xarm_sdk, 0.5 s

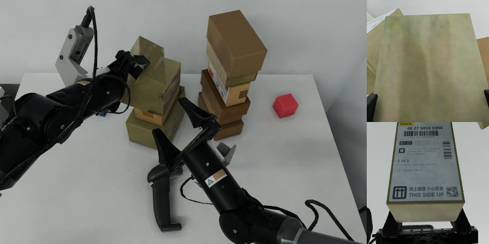R 305 -3 298, 81 56 17, -20 54 -82, 94. L 386 72 333, 77 -45 -45, 18 -53 83, 74. Camera -19 -9 779, 55 -3 -83, -1 -100 3
right.set_servo_cartesian([304.7, -2.6, 297.9, -78.3, 33.1, -48.7])
right.set_gripper_position(850)
left.set_servo_cartesian([386.4, 72.0, 332.7, 118.6, -18.8, 49.4])
left.set_gripper_position(673)

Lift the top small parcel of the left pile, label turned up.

right.set_servo_cartesian([304.6, -2.5, 299.9, -77.9, 32.5, -48.5])
left.set_servo_cartesian([386.5, 70.6, 331.3, 118.7, -18.4, 49.3])
left.set_gripper_position(309)
